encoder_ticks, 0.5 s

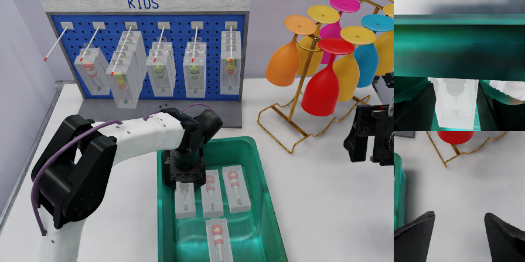R joints -4 49 61 -45 -8 -4, 256 -297 274, 84 8 -53, 9 -100 -1, 61. L joints -38 120 86 -50 -13 -43, 307 71 24, 22 11 -97, 9 -99 -9, 48. Camera -122 -4 751, 65 5 -76, 2 -100 -4
2007,2605,2737,1540,1960,2008,61,1610,3408,3027,1479,1903,1557,48

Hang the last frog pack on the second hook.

2200,2696,2771,1509,2119,2107,61,1609,3377,3109,1346,1905,1556,35
